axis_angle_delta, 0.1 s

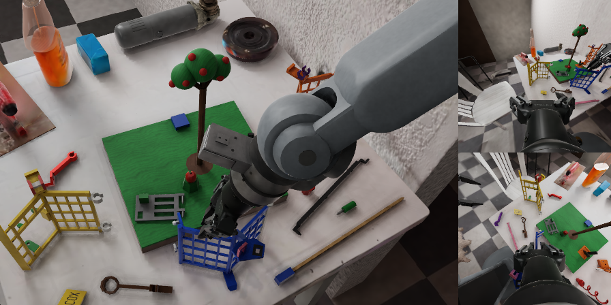R 371 46 160, 20 29 -94, 83 -56 0, 21. L 297 337 167, 78 -24 -58, -29 -96 1, 102. Camera 66 184 845, 51 -28 -81, -38 -92 8

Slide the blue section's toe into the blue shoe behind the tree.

right position: 0.1 0.3 -1.3; rotation: -0.44 0.90 0.07 0.3; gripper: 2.1
